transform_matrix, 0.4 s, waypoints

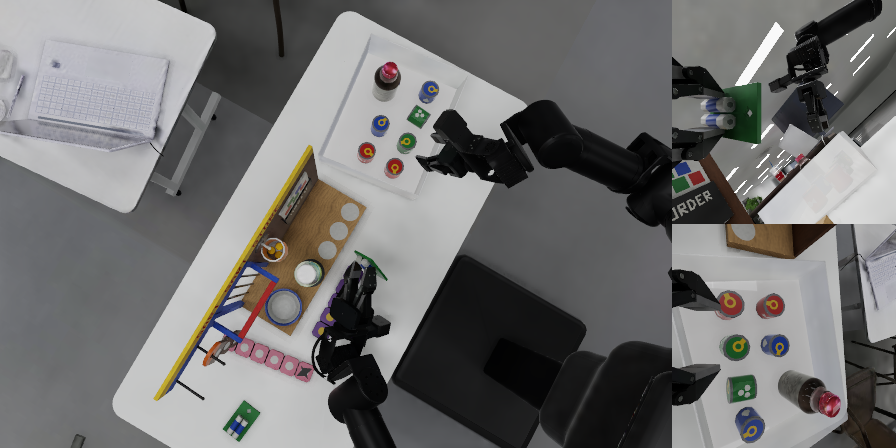R 462 -334 139, 58 -7 -82, -11 -99 0, 54. L 466 -18 189, 24 -93 30, 74 -2 -67, 30. Camera 523 4 1151, 4 -8 -100, -88 -48 0
right matrix: 0.810 -0.111 0.575 0.462 -0.089 -0.994 -0.066 -0.334 0.579 0.003 -0.815 0.139; gripper: 0.054
left matrix: -0.624 0.744 0.238 0.466 -0.379 -0.022 -0.925 -0.018 -0.684 -0.667 0.296 0.189; gripper: 0.030

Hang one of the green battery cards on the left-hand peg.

right matrix: 0.813 -0.114 0.571 0.462 -0.091 -0.993 -0.069 -0.335 0.575 0.004 -0.818 0.140
left matrix: -0.590 0.587 0.554 0.472 -0.744 -0.129 -0.656 0.049 -0.314 -0.799 0.513 0.212; gripper: 0.010
